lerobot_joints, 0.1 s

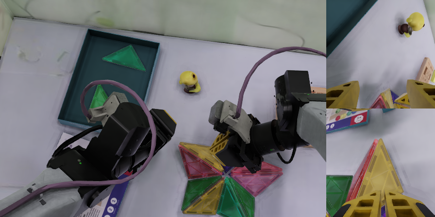R joints 5 107 57 -46 -49 -71, 272 -81 41, -13 75 -65, 93 -13 -34, 3. L joints -34 78 33 -1 0 -79, 288 36 73, 58 -38 -72, 48 -55 68, 50. Camera 56 -2 817, 35 4 -94, 11 -99 0
{"right_j1.pos": 4.8, "right_j2.pos": 107.4, "right_j3.pos": 57.2, "right_j4.pos": -45.6, "right_j5.pos": -49.5, "right_j6.pos": -71.2, "right_grip.pos": 3, "left_j1.pos": -33.9, "left_j2.pos": 78.5, "left_j3.pos": 33.0, "left_j4.pos": -0.8, "left_j5.pos": -0.4, "left_j6.pos": -79.3, "left_grip.pos": 53}

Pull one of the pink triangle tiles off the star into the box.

{"right_j1.pos": 4.8, "right_j2.pos": 107.4, "right_j3.pos": 57.2, "right_j4.pos": -45.6, "right_j5.pos": -49.5, "right_j6.pos": -71.2, "right_grip.pos": 3, "left_j1.pos": -41.2, "left_j2.pos": 75.5, "left_j3.pos": 31.8, "left_j4.pos": -3.3, "left_j5.pos": -7.6, "left_j6.pos": -83.1, "left_grip.pos": 53}
